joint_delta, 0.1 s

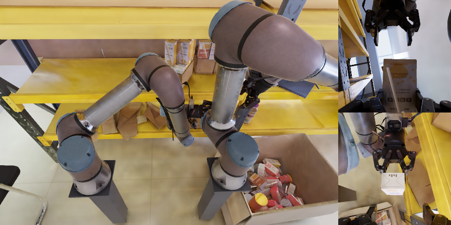R joints 21 -96 119 77 71 -152, 266 -381 100, 23 27 -94, 97 -17 19, 75. L joints 28 -26 101 -263 -129 -171, 287 -314 -7, -19 -98 10, -96 16 -22, 50. Camera -334 -3 660, 68 -4 -73, -4 -100 2

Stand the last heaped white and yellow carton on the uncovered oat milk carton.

R346537461531519405501 L538414639514496694480
